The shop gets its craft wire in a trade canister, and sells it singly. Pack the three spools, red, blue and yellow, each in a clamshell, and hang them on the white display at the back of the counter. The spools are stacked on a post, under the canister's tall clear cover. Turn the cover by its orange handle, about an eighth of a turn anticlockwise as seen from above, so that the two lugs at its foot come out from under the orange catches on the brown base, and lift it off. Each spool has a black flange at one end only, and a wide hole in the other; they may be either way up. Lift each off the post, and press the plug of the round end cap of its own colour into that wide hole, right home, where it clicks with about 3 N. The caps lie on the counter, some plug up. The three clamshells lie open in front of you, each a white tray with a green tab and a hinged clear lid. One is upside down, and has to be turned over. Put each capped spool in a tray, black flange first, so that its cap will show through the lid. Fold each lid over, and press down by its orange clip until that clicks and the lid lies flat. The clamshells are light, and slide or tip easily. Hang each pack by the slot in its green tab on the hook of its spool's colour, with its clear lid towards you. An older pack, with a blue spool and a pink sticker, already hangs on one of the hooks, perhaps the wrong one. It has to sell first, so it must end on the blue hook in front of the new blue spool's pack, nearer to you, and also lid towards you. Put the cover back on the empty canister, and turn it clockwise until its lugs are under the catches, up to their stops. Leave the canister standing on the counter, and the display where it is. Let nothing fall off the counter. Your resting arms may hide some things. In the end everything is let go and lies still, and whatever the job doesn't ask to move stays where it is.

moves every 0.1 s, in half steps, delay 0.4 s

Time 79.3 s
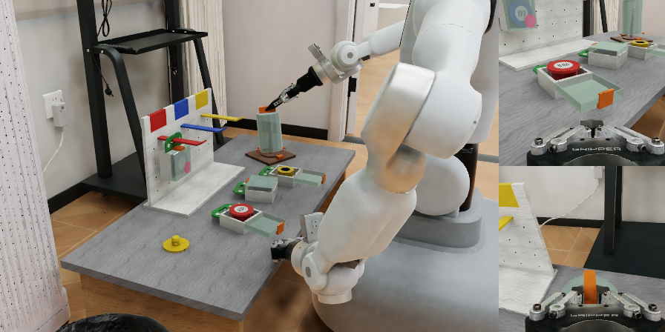C523 R512614643419558504514512598016e657539652 L513651501471536588595500531000e554542395

R494502505 L495450503
R497504503 L486432511
R499506502 L484428518
R499504502 L484436520
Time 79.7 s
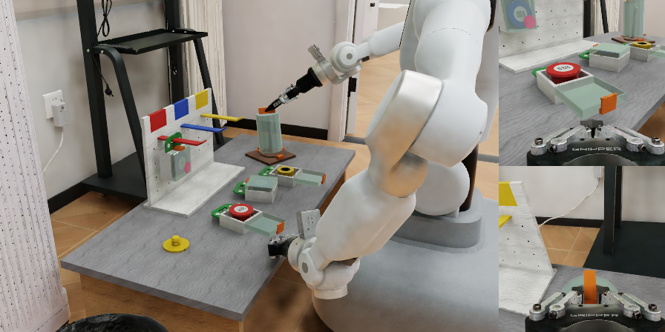C523 R511614643419558504514512598016e657540652 L512650504471536588595500532000e555543395

R499504502 L474444530
R499506502 L467446540
R499506502 L465448540
R502504499503502503490 L460464544
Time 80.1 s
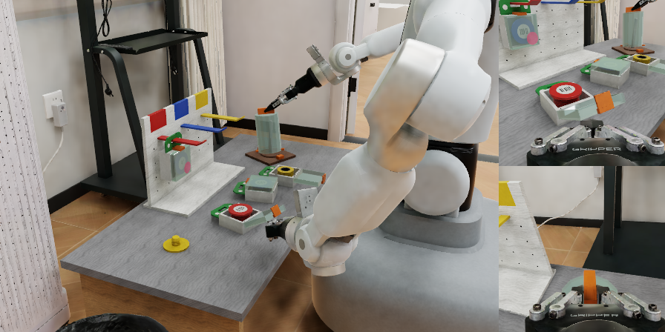C523 R511615644419558504513512598016e657541652 L510639506471537588595500532000e554535393

R508504494505502504490 L454478551
R509504492505500504490 L455478547
R509504490505498504490 L452486544e505550510
R510504488507500504490 L446498549e506564516
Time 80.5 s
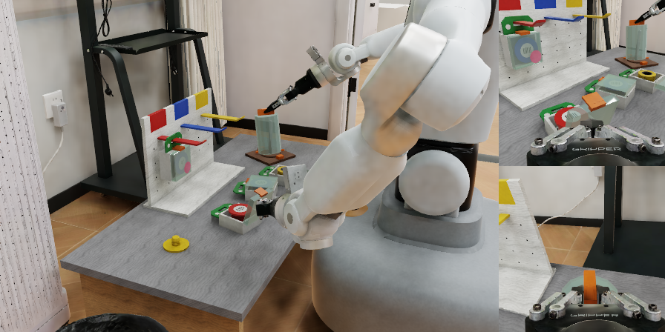C523 R511616644418558504513512598016e656541652 L505631512471537588595500531000e553533393

R510504488505500504490 L452498544
R510504486507500506490 L454506535
R512504489508500507490 L458514529
R510506488 L467510520
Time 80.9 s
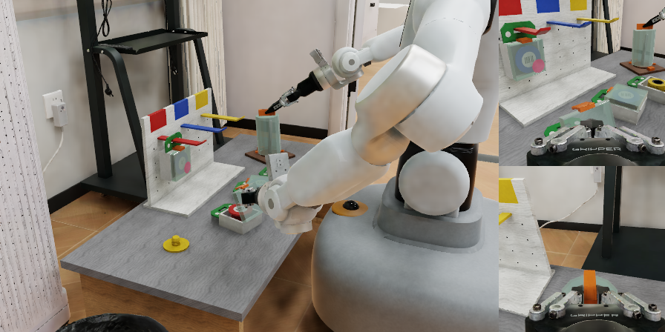C523 R512616643417555507514508599016e657541651 L497629522471537588595499531000e553540395

R509506490505500504490 L481516509
R509504490507500506490 L489524503
R510506486505498506490 L495526503
R507504492 L496514501
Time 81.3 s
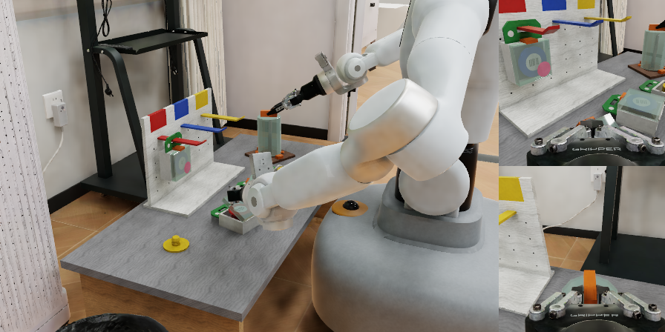C523 R513616641414551510514504599016e658541651 L489631529471536589595499531000e552551399

R504504495 L498510501
R503502497 L498512501
R503502497 L499514502
R503502497 L498512501
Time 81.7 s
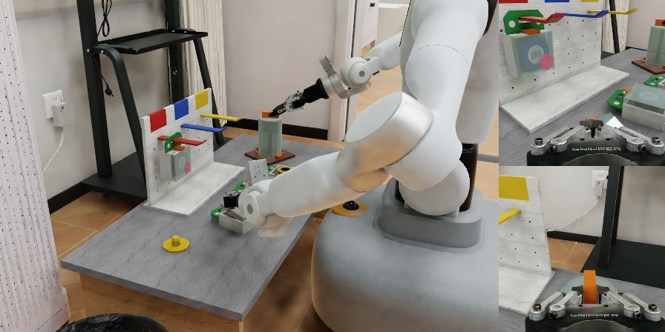C523 R514617640413547511513500599016e659541651 L488636529471536588595500532000e552555402

R503502497 L498512501
L498512499
L499508498
L498502499
